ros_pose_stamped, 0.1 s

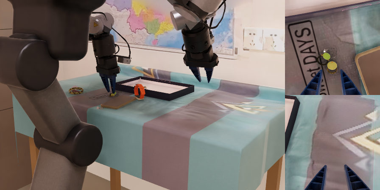R 400 -298 112, 52 9 -85, 18 -98 0, 28. L 313 89 30, 17 -3 -98, -17 -99 0, 28. Camera -741 -905 398, 76 60 -26, 62 -79 0
right_pose: {position: {x: 0.4003, y: -0.2977, z: 0.1116}, orientation: {x: -0.958, y: -0.086, z: -0.274, w: 0.023}}
right_gripper: {position: 0.0282}
left_pose: {position: {x: 0.3131, y: 0.0888, z: 0.0299}, orientation: {x: 0.992, y: -0.085, z: 0.088, w: 0.010}}
left_gripper: {position: 0.0281}

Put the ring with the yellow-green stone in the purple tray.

right_pose: {position: {x: 0.4004, y: -0.2976, z: 0.1116}, orientation: {x: -0.958, y: -0.086, z: -0.274, w: 0.023}}
right_gripper: {position: 0.0280}
left_pose: {position: {x: 0.3127, y: 0.0883, z: 0.0269}, orientation: {x: 0.993, y: -0.085, z: 0.087, w: 0.010}}
left_gripper: {position: 0.0275}
